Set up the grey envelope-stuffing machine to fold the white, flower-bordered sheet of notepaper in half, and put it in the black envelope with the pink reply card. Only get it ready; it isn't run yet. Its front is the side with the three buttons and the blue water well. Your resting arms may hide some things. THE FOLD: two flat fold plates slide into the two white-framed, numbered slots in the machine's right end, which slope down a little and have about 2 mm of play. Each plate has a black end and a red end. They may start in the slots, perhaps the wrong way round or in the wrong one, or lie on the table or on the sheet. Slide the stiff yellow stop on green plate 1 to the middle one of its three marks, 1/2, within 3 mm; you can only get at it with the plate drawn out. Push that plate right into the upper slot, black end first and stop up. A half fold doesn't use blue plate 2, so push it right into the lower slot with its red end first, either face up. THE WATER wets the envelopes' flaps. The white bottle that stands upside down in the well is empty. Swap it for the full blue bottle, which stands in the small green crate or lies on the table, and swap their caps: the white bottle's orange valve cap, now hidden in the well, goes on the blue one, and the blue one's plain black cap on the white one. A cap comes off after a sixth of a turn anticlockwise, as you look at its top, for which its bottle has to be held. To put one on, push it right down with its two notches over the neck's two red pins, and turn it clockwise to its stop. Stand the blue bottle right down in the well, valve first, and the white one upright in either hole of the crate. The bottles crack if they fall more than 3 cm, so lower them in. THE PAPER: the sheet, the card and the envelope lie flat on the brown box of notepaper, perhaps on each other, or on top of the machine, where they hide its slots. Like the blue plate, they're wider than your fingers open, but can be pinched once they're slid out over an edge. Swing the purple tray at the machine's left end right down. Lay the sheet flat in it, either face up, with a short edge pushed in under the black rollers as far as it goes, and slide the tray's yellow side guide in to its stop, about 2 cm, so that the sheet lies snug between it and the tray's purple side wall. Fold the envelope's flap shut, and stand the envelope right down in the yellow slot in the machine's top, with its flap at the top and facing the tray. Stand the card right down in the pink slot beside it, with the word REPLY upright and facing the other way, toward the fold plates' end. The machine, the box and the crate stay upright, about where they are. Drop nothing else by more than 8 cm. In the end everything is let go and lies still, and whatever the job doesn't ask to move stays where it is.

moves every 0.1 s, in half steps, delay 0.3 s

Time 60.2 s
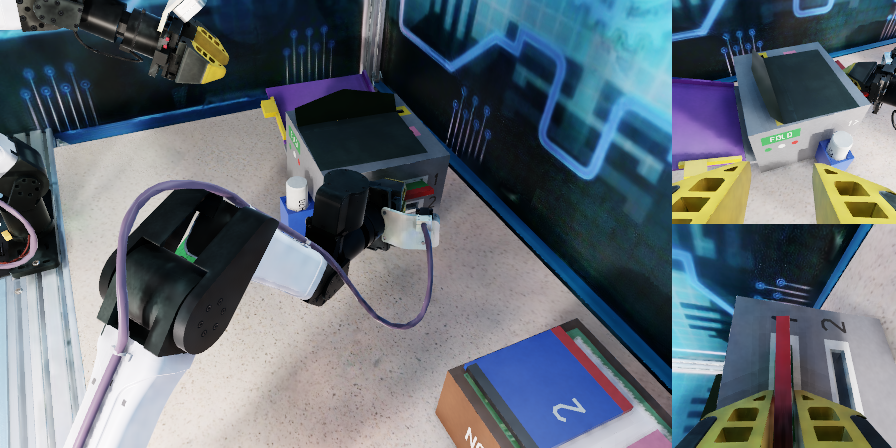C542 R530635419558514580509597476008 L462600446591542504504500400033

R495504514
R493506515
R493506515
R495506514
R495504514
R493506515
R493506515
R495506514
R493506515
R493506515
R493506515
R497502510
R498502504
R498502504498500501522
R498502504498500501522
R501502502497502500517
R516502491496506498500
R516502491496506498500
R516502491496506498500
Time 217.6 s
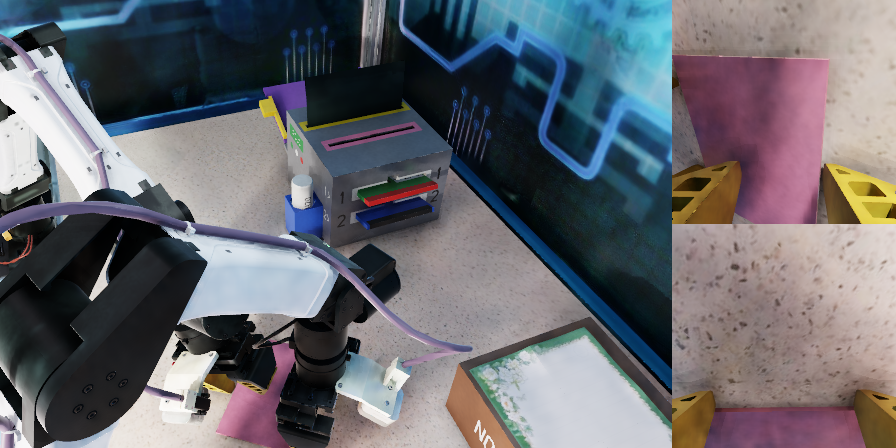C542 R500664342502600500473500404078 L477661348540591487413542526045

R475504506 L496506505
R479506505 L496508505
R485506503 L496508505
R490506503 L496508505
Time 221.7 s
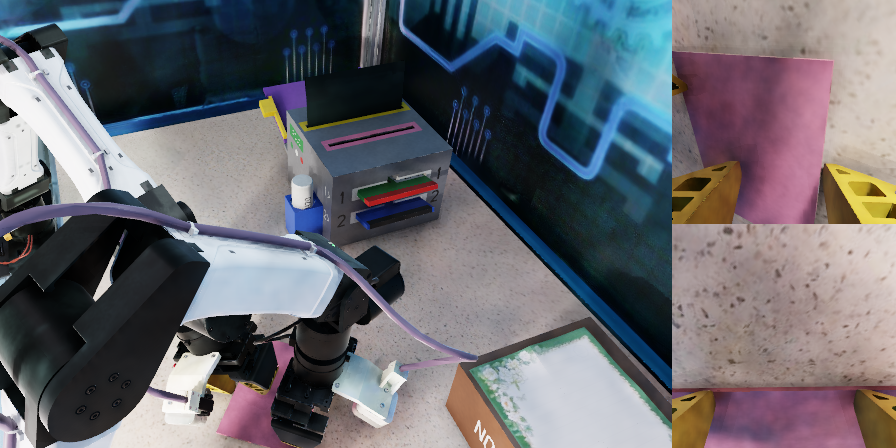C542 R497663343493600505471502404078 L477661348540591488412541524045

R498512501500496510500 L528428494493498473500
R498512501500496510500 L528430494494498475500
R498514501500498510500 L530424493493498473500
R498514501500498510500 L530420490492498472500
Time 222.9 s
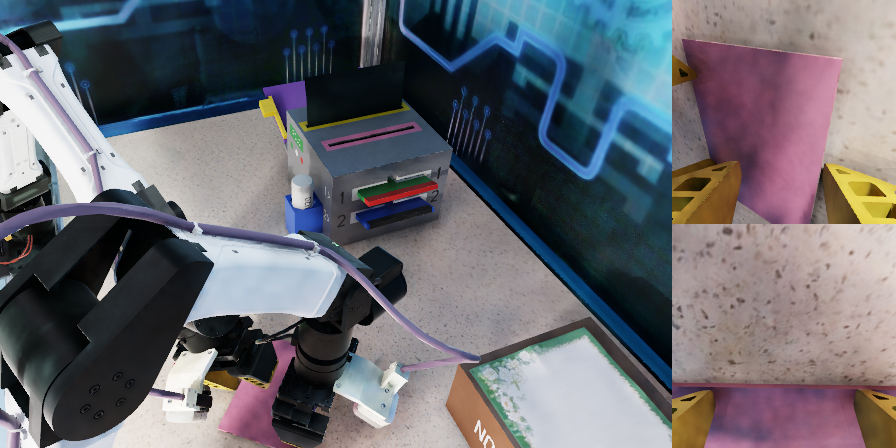C542 R497663343491599504471502404078 L478660349547588489415548523045

R498512501499498506500 L530410480488502474500
R498512501499498506500 L530410480488502474500
R497512500499498506500 L530414480488500477500
R497514500499498506500 L529428482487500479500
R497514500499498506500 L524448482490500483500
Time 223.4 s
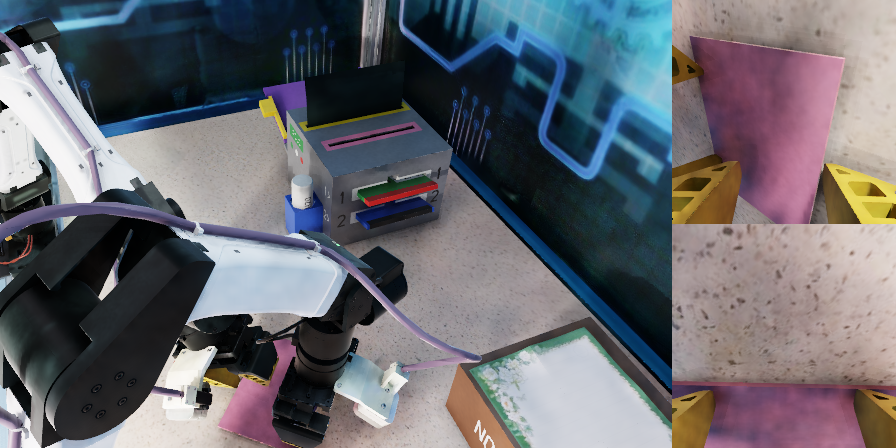C542 R497663343491599504471502404078 L479658350549587489417550523045

R499512498 L517470485493500490500
R499512498 L499502496
R499512498 L488524504505502511500
R499512498 L485528506507502512500
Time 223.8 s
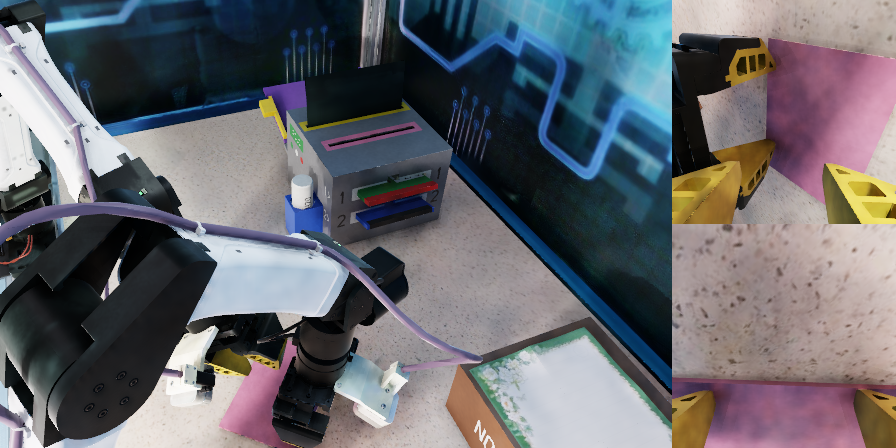C542 R497663343490599505471502404078 L484646347560578483424563518045

R499512498 L485528506505502511500
R499512498 L485530506505502511500
R499512498 L485530506505502511500
R499512498 L486528505505502511500
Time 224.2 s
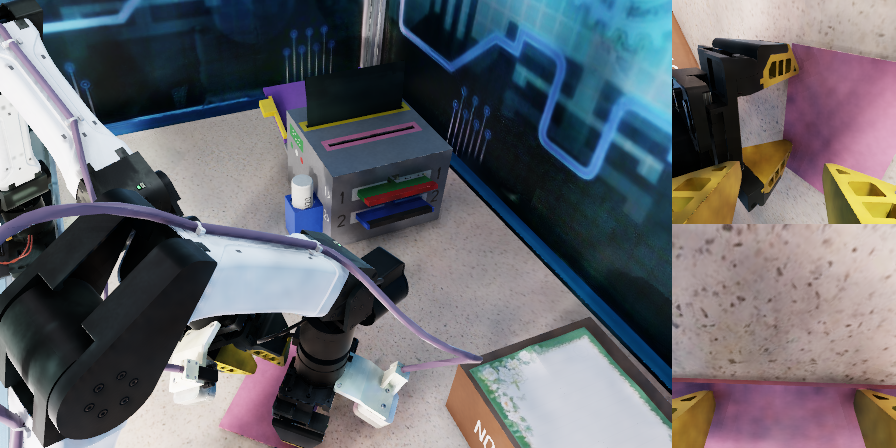C542 R497663343490599505471502404078 L485645346561578483424563517045

R500512497 L489524505504502509500
R499512498 L494520502504502505500
R499512498 L496516498
R499512498 L498512497
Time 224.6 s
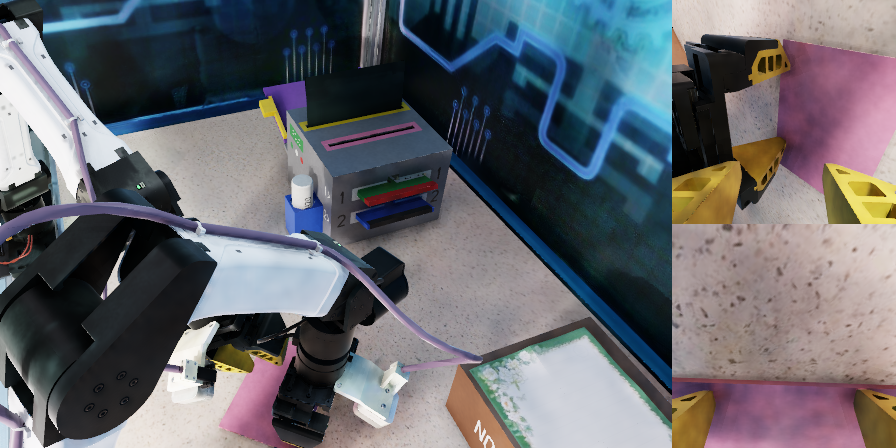C542 R497663343490599505471502404078 L484646347559580485423561519045

R500512497 L500506500
R500512497 L500504500
R499512498
R499512498
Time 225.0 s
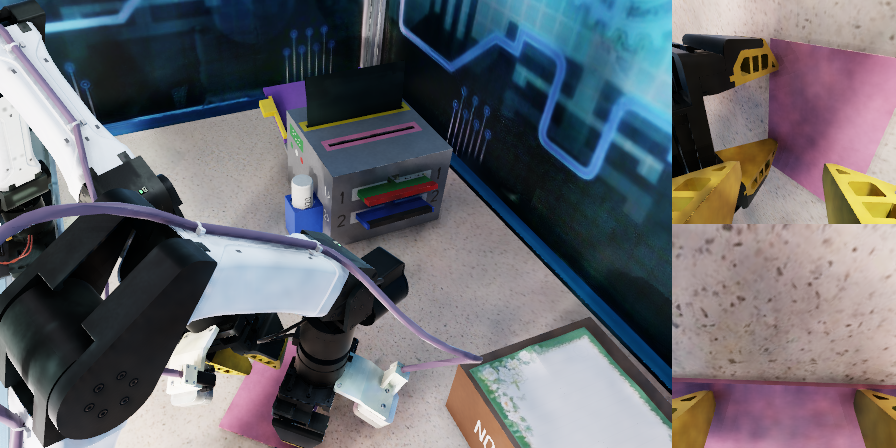C542 R497663343490599505471502404078 L483648347557581485422559520045

R499512498 L489520505504504512500
R500512497 L480540510508508524500
R500512497 L469556512510512535500
R500512497 L468556514513514538500
R500512497 L476536515508512531500
R499512498 L483524510505508521500
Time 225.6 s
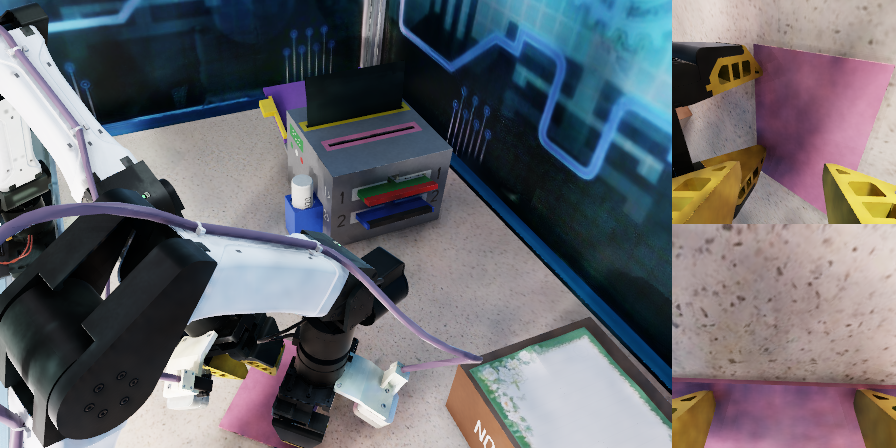C542 R497663343490599505471502404078 L480654347550585485418552525045

R500512497 L488520507503506515500
R500512497 L494520502503504510500
R500512497 L498520501502502506500
R500512497 L501510502
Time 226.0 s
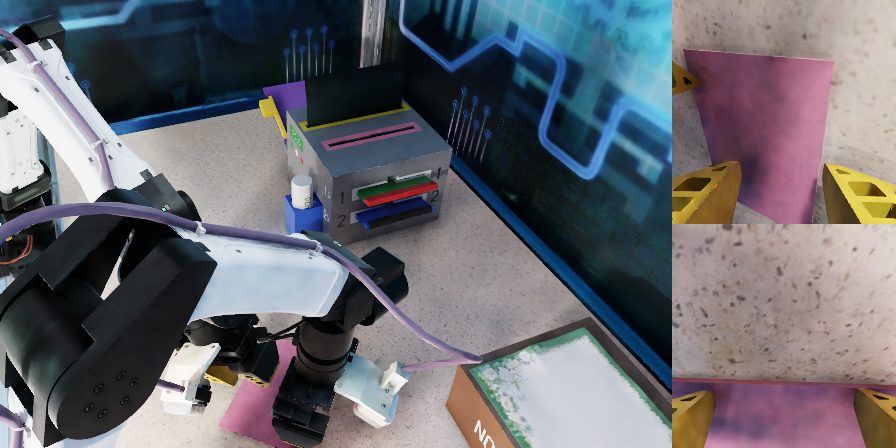C542 R497663343490599505471502404078 L478660349539591487414541530045

R500512497 L502506503
R500512497 L502506503
R497512500 L502506503
R491512502 L502506503
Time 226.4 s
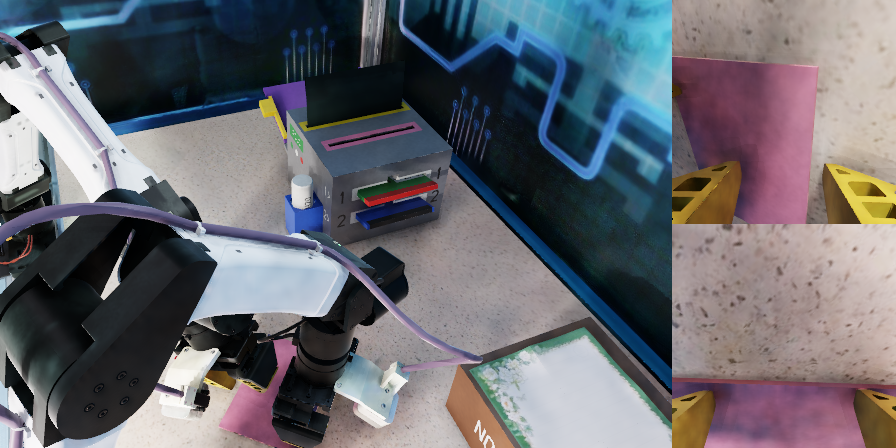C542 R497663343490599505471502404078 L477661349537592486413539531045

R487512502 L502506503
R485510503 L502506503
R481510504 L501506502
R478510507 L500506503
R479510505 L498506504
R482510503 L498506504
R484510502 L498506504
R484510502 L498506504
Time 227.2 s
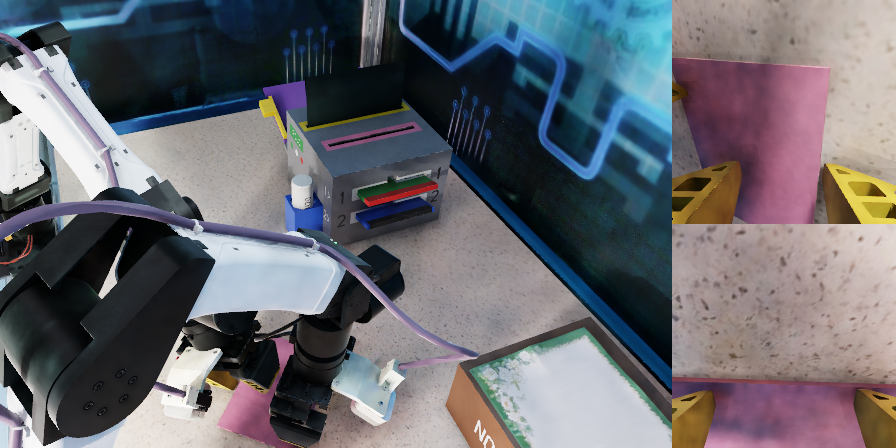C542 R496663344490599504472501404078 L478661349537592486413539531045

R484510502 L498506504
R484510502 L497506502
R484510502 L498506504
R484510502 L498506504
R484510502 L498506504
R484510502 L497504502
R484510502 L497504502
R484510502 L498504504
R484510502 L498504504
R484510502 L498504504
R484510502 L497504502
R484510502 L501504502
R484510502 L507502500500498500500
R484510502 L510502497
R484510502 L515502497499496496500
R486510501 L521500495498496494500
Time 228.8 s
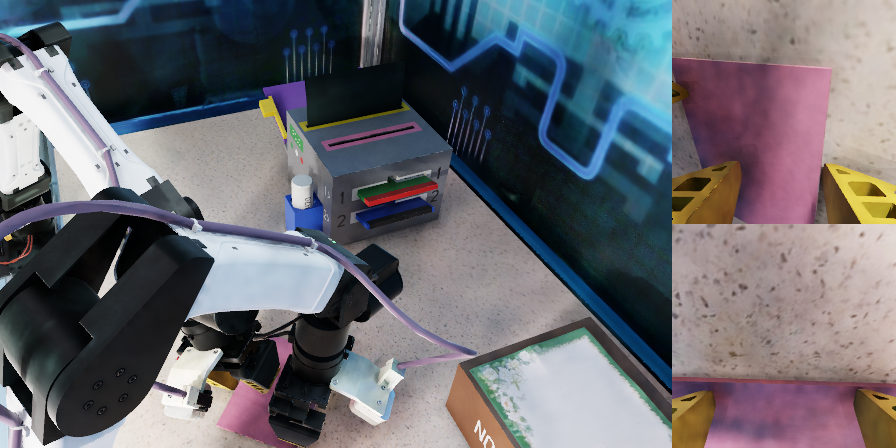C542 R496663344490599504471501404078 L478661349536592487413539531045

R484510502 L521500495497496492500
R484510502 L519500496497496492500
R486510501 L519500496497496492500
R486510501 L519500496497496492500
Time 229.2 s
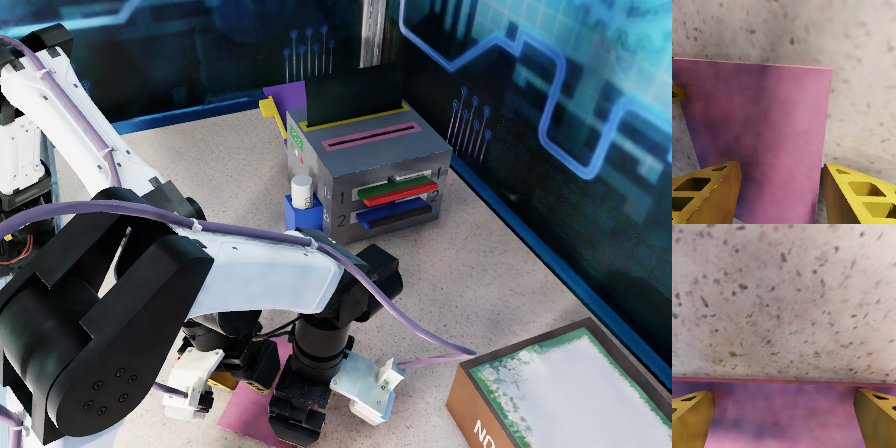C542 R496663344490599504471501404078 L478662349535593487413537531045

R484510502 L519500496497496492500
R484510502 L519500496497496492500
R486510501 L519500496497496492500
R484510502 L518500494497496492500
R484510502 L518500494497496492500
R486510501 L519500496497496492500
R484510502 L519500496497496492500
R484510502 L518500494497496492500
R486510501 L519500496497496492500
R486510501 L515500497498498494500
R486510501 L504500499499500498500
R484510502 L500500500
R486510501
R486510501
R486510501
R486510501
R486510501
R486510501
R486510501
R486510501
R486510501
R486510501
R486510501
R486510501
R486510501
R486510501
R484510502502498513500
R484510502505498521500
R484510502507498527500
R484510502508498534500
R484510502507496537500
R484510502507496537500
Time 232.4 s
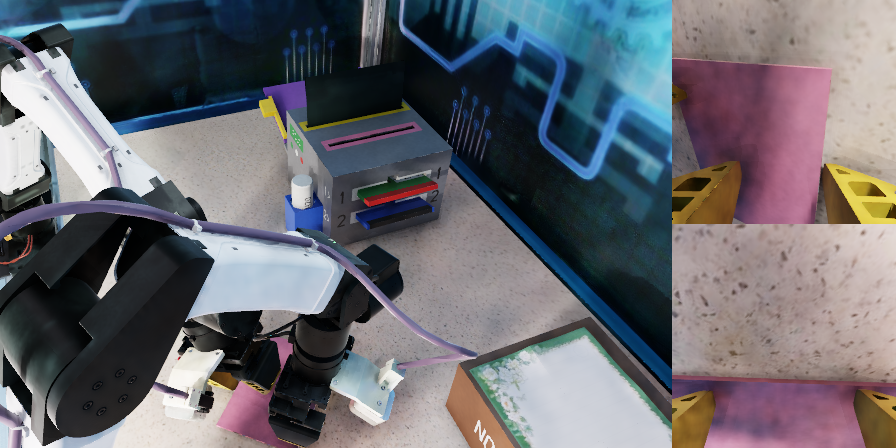C542 R496663344487599506471502404078 L478662349535593487413537531045

R482510503509496536500
R483510500509496536500
R483512500507494530500
R484512502505494521500
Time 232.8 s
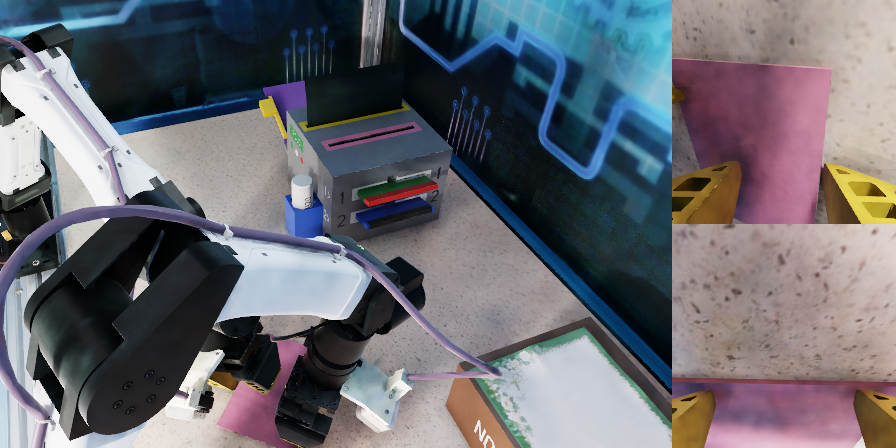C542 R496663344474596509470501405078 L478662349535593487413537531045

R484512502503494515500
R486512501501496512500
R487514499500496510500
R489514498500496510500
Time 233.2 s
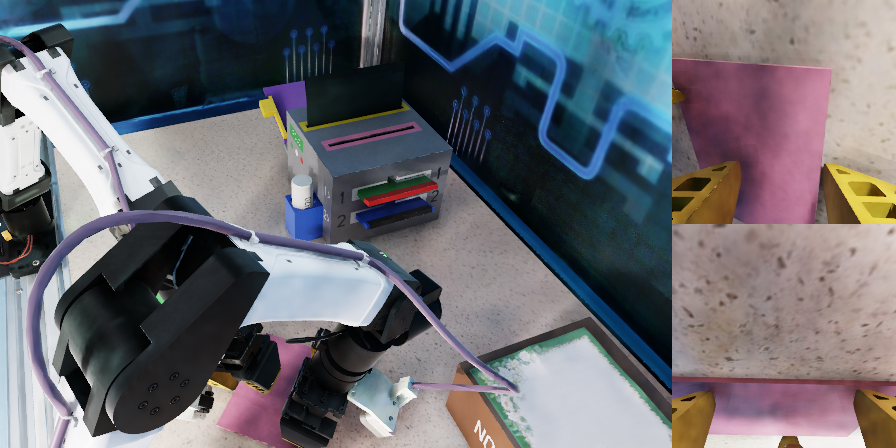C542 R495663344467594512470502404078 L478662349535593487413537531045

R489514498499496508500
R490514497499496508500
R492514499499496508500
R492514499499496508500
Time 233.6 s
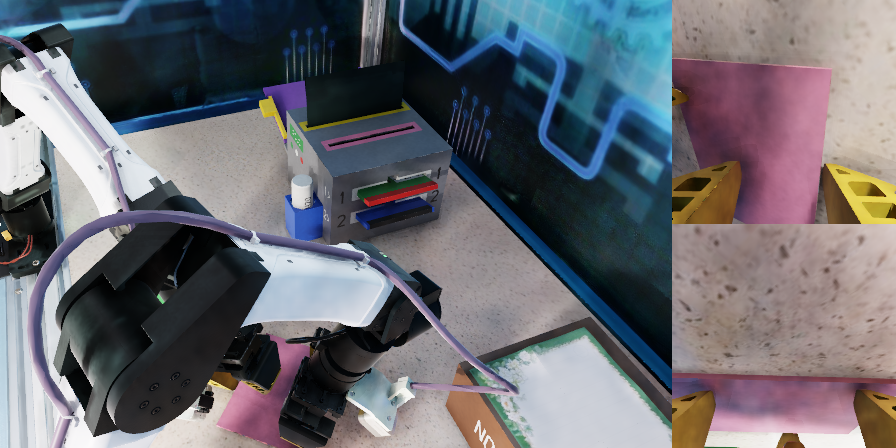C542 R494663345466593513470502404078 L478662349535593487413537531045

R493514498498496507500
R493514498498496507500
R493514498498496507500
R493514498498496507500
R493514498498496507500
R493514498498496507500
R493514498498496507500 L504500499
R493514498498496507500 L509500498
R493514498498496507500 L512500496498498497500
R493514498498496507500 L518500494
R493514498498496507500 L522500493498496494500
R493514498498496507500 L525500494497496492500
R493514498498496507500 L524500492496496491500
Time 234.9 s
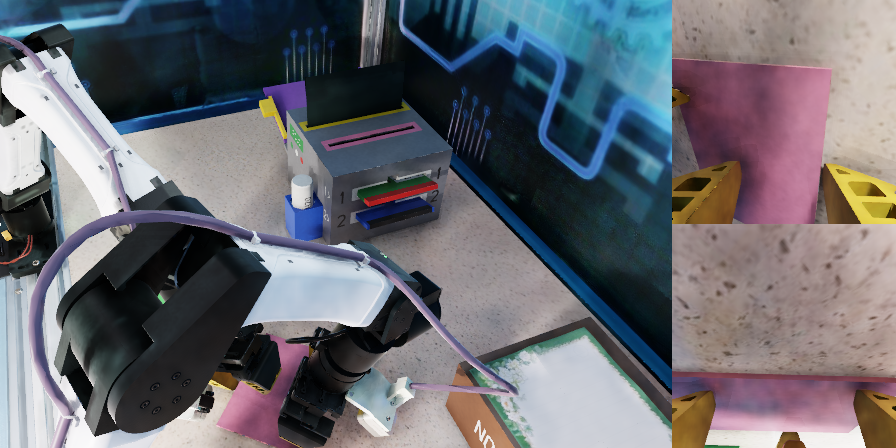C542 R494663345465593513470502405078 L478662349534593488412537531045

R493514498498496507500 L524498492496496491500
R493514498498496507500 L524498492496496491500
R493514498498496507500 L524498492496496491500
R493514498498496507500 L524498492496496491500
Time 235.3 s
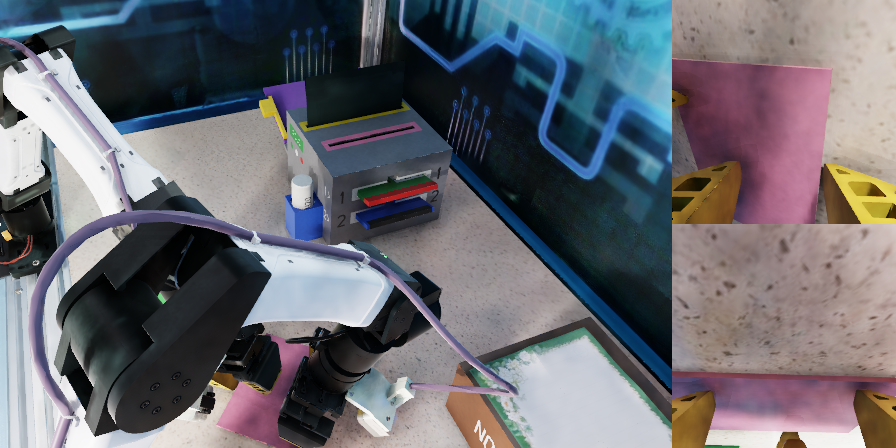C542 R494663345465593513470502405078 L478662349534593488412536532045

R493514498498496507500 L524498492496496491500
R493514498498496507500 L524496492495496489500
R493514498498496507500 L524496492495496489500
R493514498498496507500 L524494492495496489500
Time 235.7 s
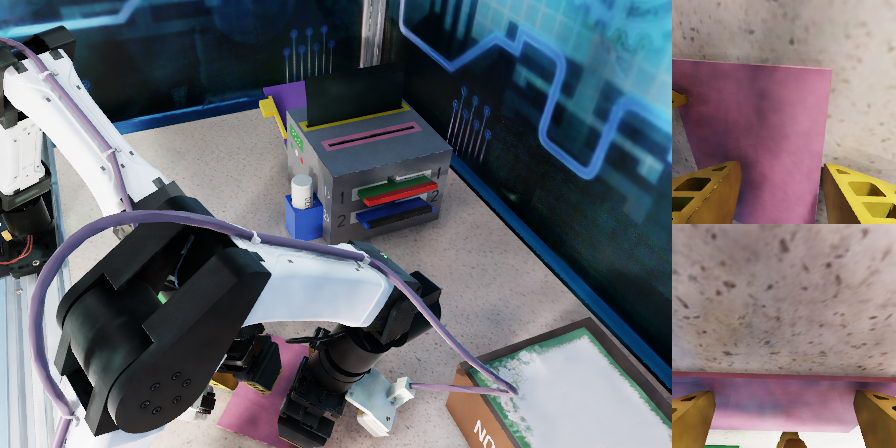C542 R494663345465593513470502405078 L478662349533594488412535532045

R493514498498496507500 L524492492495496489500
R493514498498496507500 L524490492493496488500
R493514498498496507500 L524488492493496488500
R493514498498496507500 L524486492495496486500
R495514496498496507500 L524484492495496486500
R495514496498496507500 L524482492494496485500
R495514496498496507500 L524478492493496483500
R495514496498496507500 L524474492493496483500
R495514496498496507500 L524472492491496482500
R495514496498496507500 L526468491490496480500
R495514496498496507500 L526464491490496480500
R495514496498496507500 L526462491491496477500
R495514496498496507500 L526458491489496475500
R495514496498496507500 L526458491491496477500
R495514496498496507500 L526458491491496477500
R495514496498496507500 L526458491492496479500
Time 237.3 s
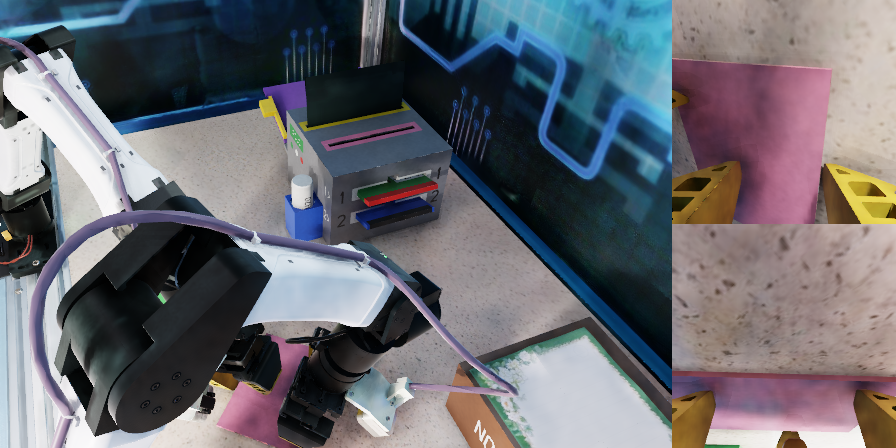C542 R494663345465593513470502405078 L478662349534593488412536532045

R495514496496496505500 L526458491492496479500
R495514496498496507500 L526458491492496479500
R495514496498496507500 L526458491492496479500
R495514496496496505500 L526458491492496479500
R495514496496496505500 L526460491492496479500
R495514496496496505500 L526460491494496482500
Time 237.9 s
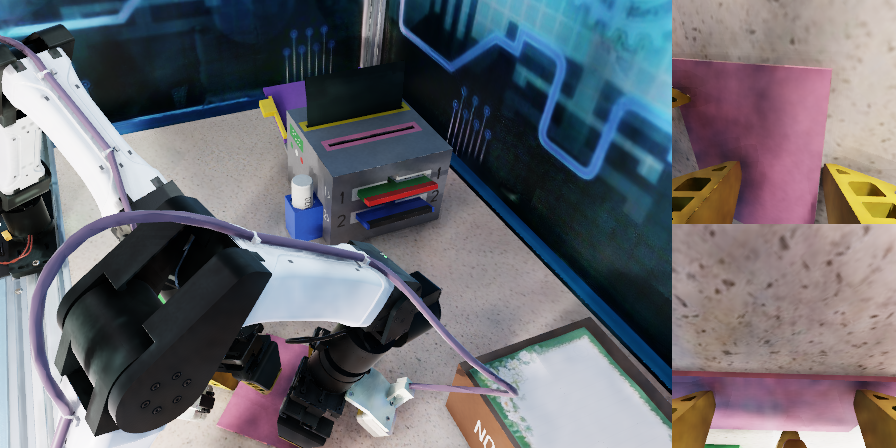C542 R494663345465593513470502405078 L478662349535593487413537531045

R495514496496496505500 L525462489493498483500
R495514496496496505500 L522462489492498486500
R495514496496496505500 L519464486492500489500
R495514496496496505500 L517466485490500490500
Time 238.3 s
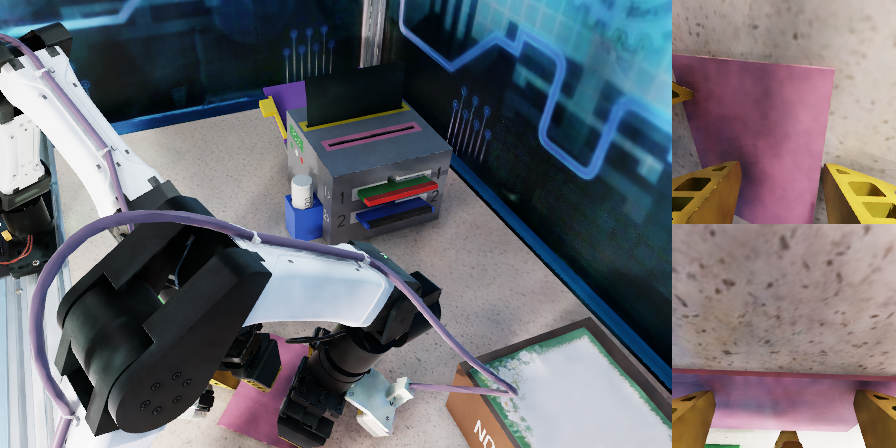C542 R494663345465593513470502405078 L479661349538592488414540531045

R495514496496496505500 L515468484491500492500
R495514496496496505500 L513472483491500492500
R495514496496496505500 L513476483491500494500
R495516496498496504500 L513482483491502494500
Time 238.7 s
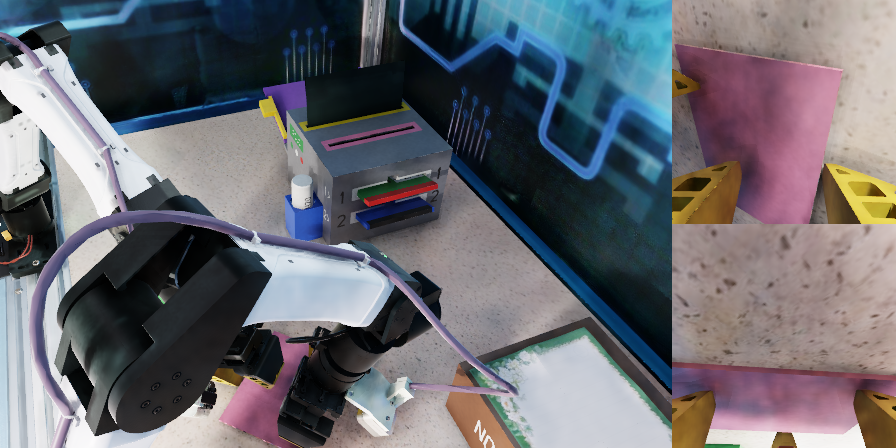C542 R494662345465593513470502405078 L479660350540591489414542530045

R495516496498496504500 L511486485492502496500
R495516496498496504500 L510488483492502496500
R495516496498496504500 L511488485492502496500
R495516496498496504500 L511488485494500495500
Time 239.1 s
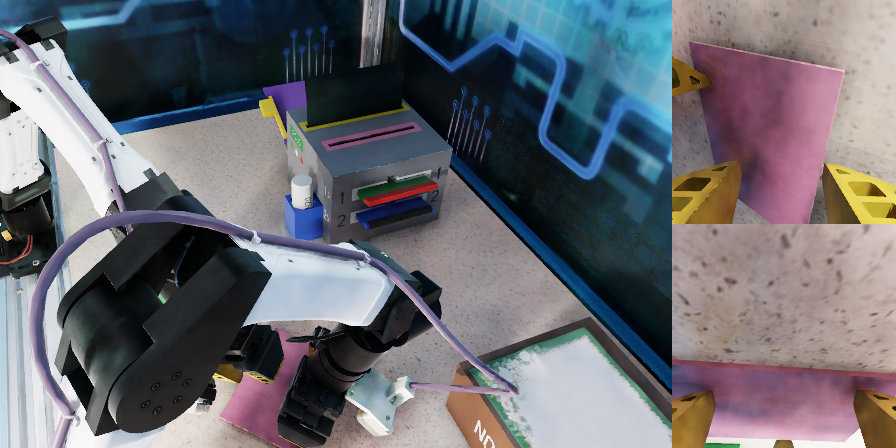C542 R494662345464593513470502405078 L480658350541590488415543530045

R495516496498496504500 L511490487494500495500
R495516496498496504500 L511490487495500496500
R495516496498496504500 L511490487495500496500
R495516496498496504500 L511490487495500496500
R495516496498496504500 L511490487495500496500
R495516496498496504500 L511490487495500496500
R495516496498496504500 L511490487495500496500
R495516496498496504500 L511490487495500496500
R495516496498496504500 L509490488495500496500
R495516496498496504500 L509490488495500496500
R495516496498496504500 L509490488495500496500
R495516496498496504500 L509490488495500496500
R495516496498496504500 L509492488495500496500
R495516496498496504500 L509490488495500496500
R495516496498496504500 L509492488495500496500
R495516496498496504500 L509492488
R495516496498496504500 L509492488
R495516496498496504500 L509492488
R495516496498496504500 L507492490
R495516496498496504500 L506498491
R495516496498496504500 L503504490
R495516496498496504500 L501512492
R495516496498496504500 L500518493
R495516496498496504500 L490520497
R495516496498496504500 L481520501
R496508498498496504500 L473498507
R496500498498496504500 L465478516
R497490500498496504500 L457464519
R502480499 L428486540514500519500
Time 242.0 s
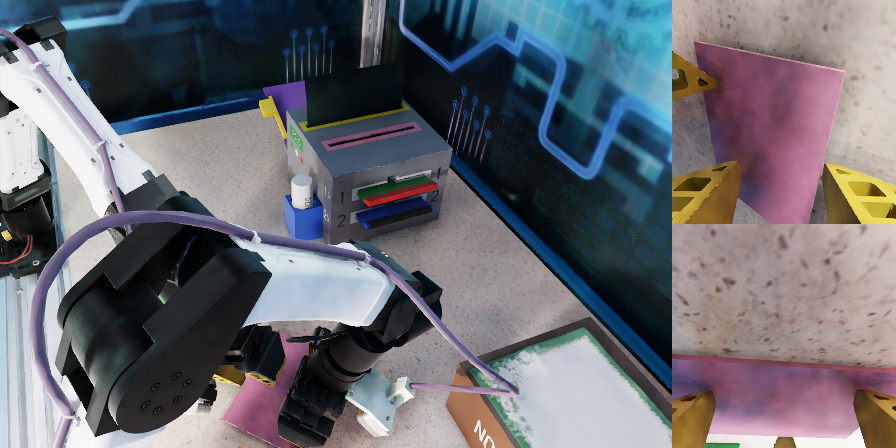C542 R494662345464592513470502405078 L480658349545588485416547528045

R520478503497500500491 L415544557512478541494
R537476510497504500491 L416588569506456555494
R556480516498508497488 L417612580489426570492
R562486514495514496492 L416618589475404578495
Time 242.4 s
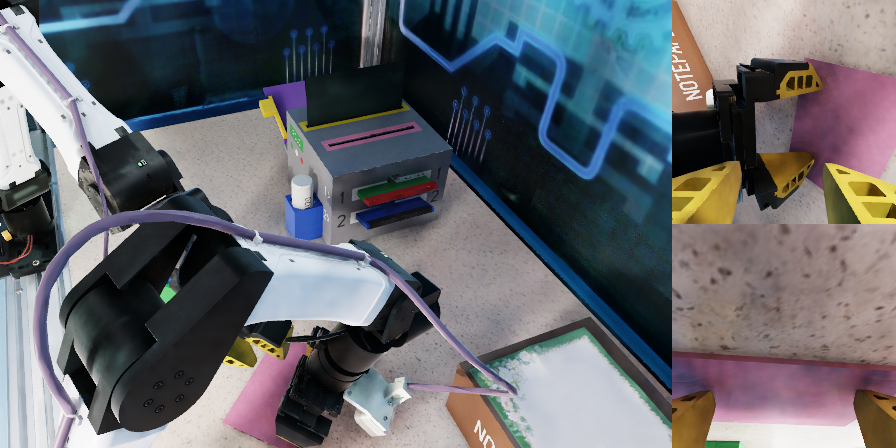C542 R493662345462592513470501405074 L485637344560575472426565516042

R563488508493516498489 L414618593466388582493
R565488504493518498493 L413618601461380586495
R550498498493514498495 L410620601458378588493
R534506492493510498500 L404622600456376589495
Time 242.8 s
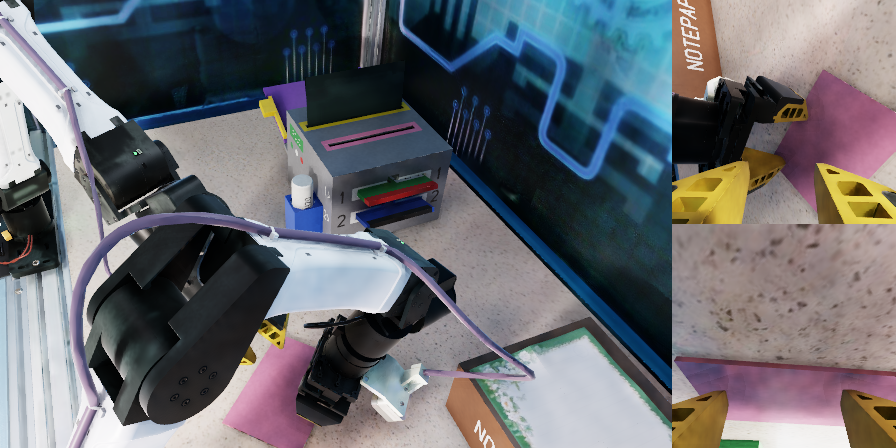C542 R501661350465592515467503406059 L486637346559576472420552471033

R521504487493506500500 L406626591453376589494
R519500489494504499500 L407628586453374589500
R520496490495504496500 L410628576454374586495
R520492490496504495500 L415628570454372586500
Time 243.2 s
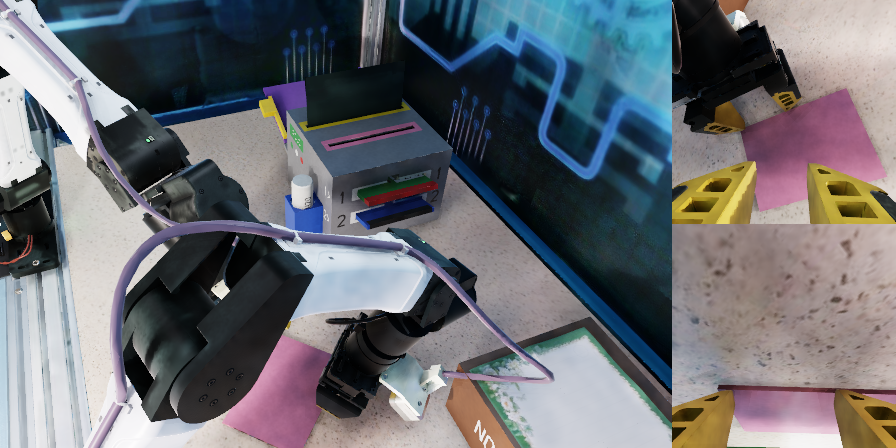C542 R505663351465592516462502407055 L487637352558577472444512418025

R520492490496504495500 L418630565454372583495
R520492490496502495500 L423632564454372583500
R518492491 L426638564454370583500
R514494492 L428642565454370583500
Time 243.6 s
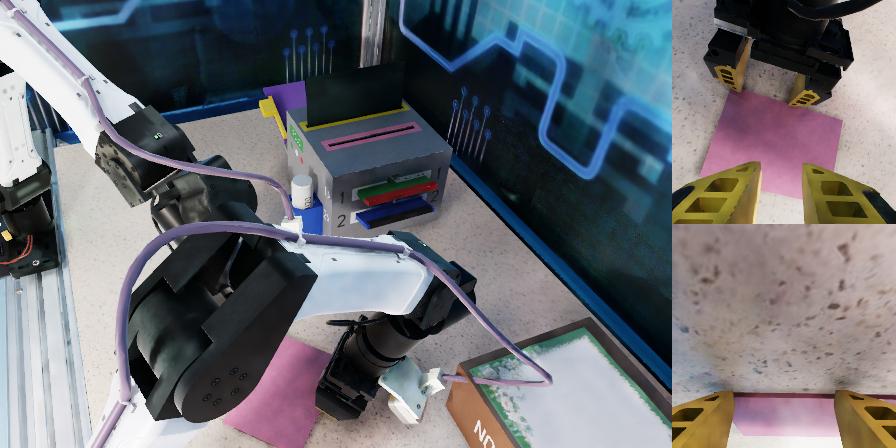C542 R505663351465592516462501408055 L487639354556578472499467406020

R506498491 L429652562463384582500
R501502492 L429662559472400577500
R501502494 L427674553492434570500
L426684552510460565500
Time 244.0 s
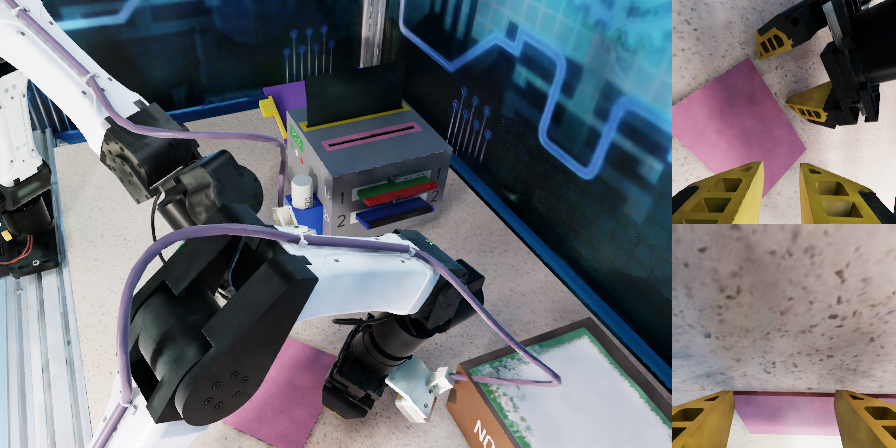C542 R507662351467593516461502408055 L489638355557577471554439442018

L420678554522480561500
L415666557527490557500
L412654559530496555500
L412650559532498554500
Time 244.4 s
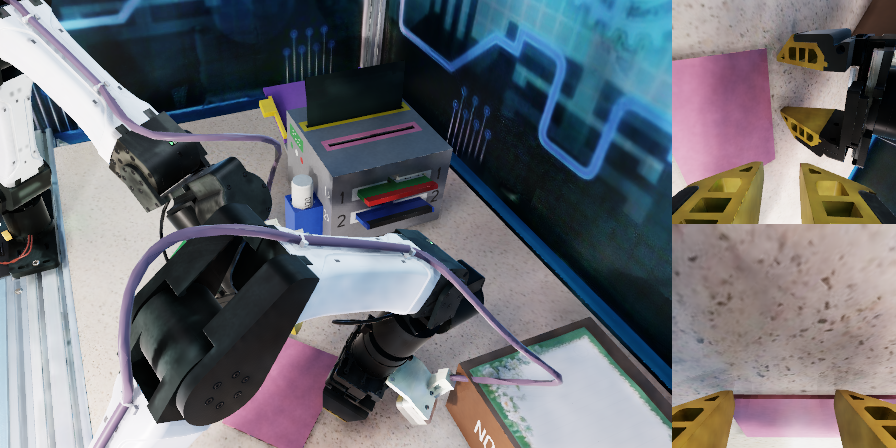C542 R507662350467593515461501408055 L491642354557577471570436469018

L411652561533498555500
L409652562535500554500
L412642559533500552500
L419614552529500546500
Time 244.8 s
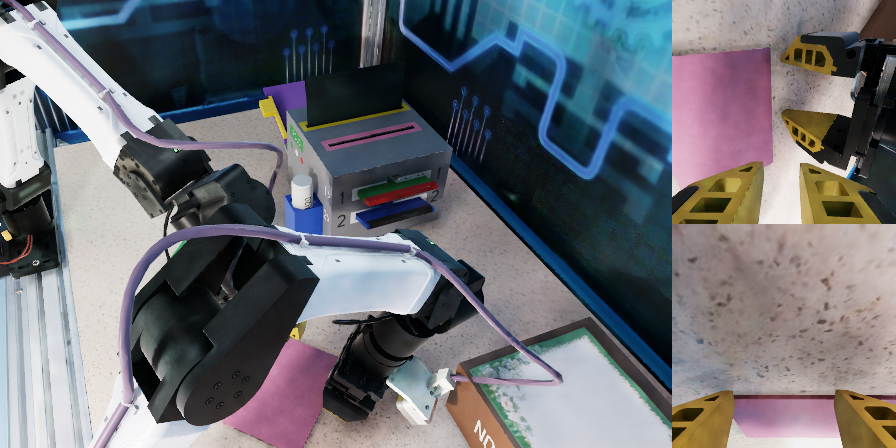C542 R507662350467593515461501408055 L491643354557577471572436471018

L434572541523500535500
L446540532517500527500
L456526528514500522500
L461522524513500521500
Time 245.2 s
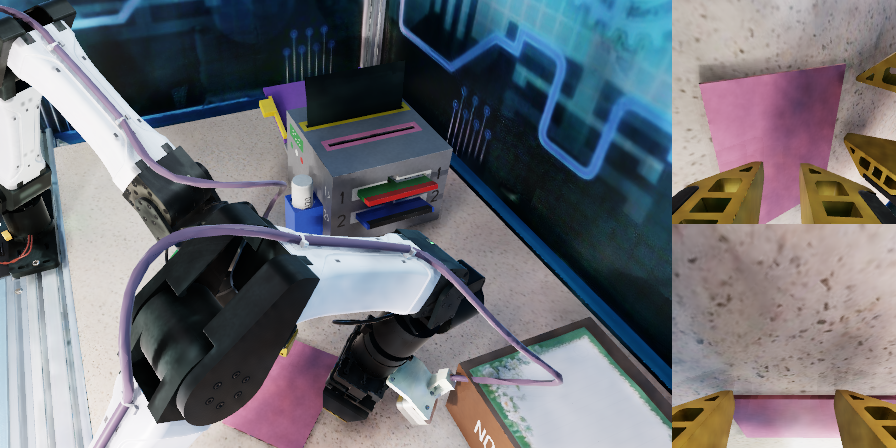C542 R507662350467593515461501408055 L486657358546586478579449467018

L465518520510500517500
L473514517509500513500
L479510513507500510500
L488504507505500506500
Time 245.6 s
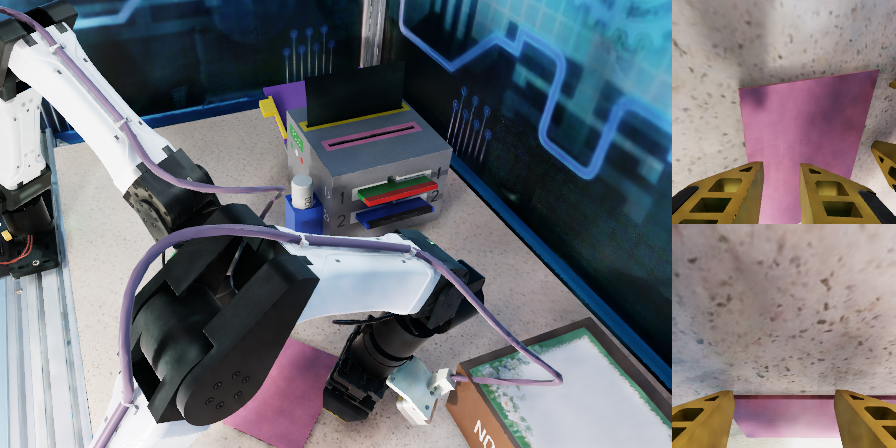C542 R507662350467593515461501408055 L483660360542589481582454465018

L494502505
hold
L503496498
L505496496
